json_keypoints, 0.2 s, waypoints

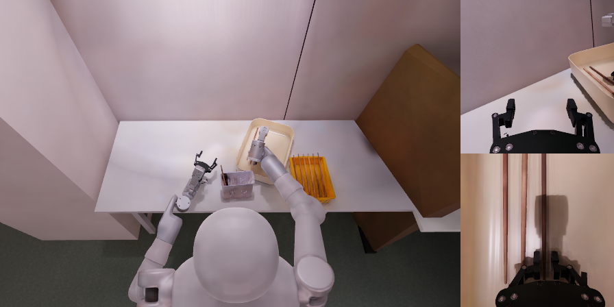R 657 -166 25, 44 -17 -88, -35 -94 1, 15. L 588 97 137, 90 -43 8, -39 -88 -26, 69. Camera -81 16 1206, 54 -2 -84, -4 -100 0
{"right": {"points": [603.2, -145.5, 130.7, 662.6, -149.5, 25.0, 650.5, -182.3, 25.2]}, "left": {"points": [479.5, 148.2, 128.2, 570.1, 57.7, 125.9, 605.3, 136.6, 148.9]}}

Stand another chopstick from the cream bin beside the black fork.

{"right": {"points": [602.7, -143.5, 121.1, 660.9, -150.2, 15.4, 650.6, -178.0, 15.6]}}
